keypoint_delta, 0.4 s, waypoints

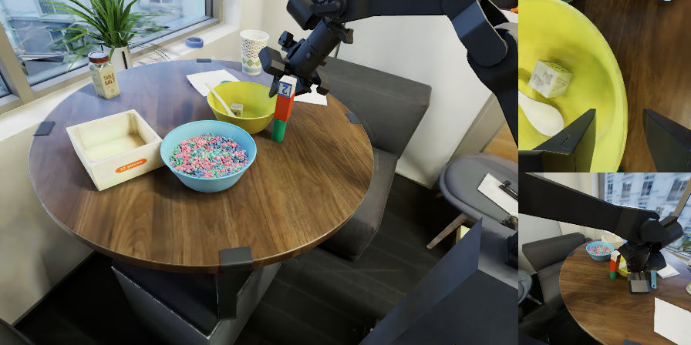R 79 337 647, -45 88 12, 86 39 33, 30. Camera 405, 7 67 74, 100 -10 0

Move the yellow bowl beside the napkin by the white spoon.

R493511502503501500495498497
